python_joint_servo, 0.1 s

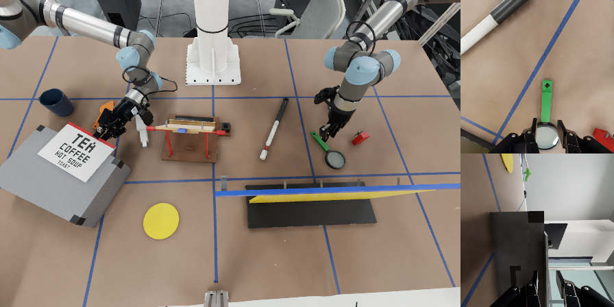R joints 12 -73 99 -147 26 73, 460 -408 112, 84 -54 0, 0 0 100, 36. L joints -42 -93 -106 -110 -107 92, 458 455 68, 18 10 -98, -48 88 0, 40. Camera 849 3 804, -41 7 -91, 6 100 5
right.servo_j([0.204, -1.273, 1.732, -2.571, 0.446, 1.268])
right.gripper.move(0.036)
left.servo_j([-0.737, -1.627, -1.844, -1.923, -1.859, 1.613])
left.gripper.move(0.040)

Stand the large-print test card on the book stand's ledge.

right.servo_j([0.203, -1.273, 1.731, -2.573, 0.447, 1.270])
right.gripper.move(0.033)
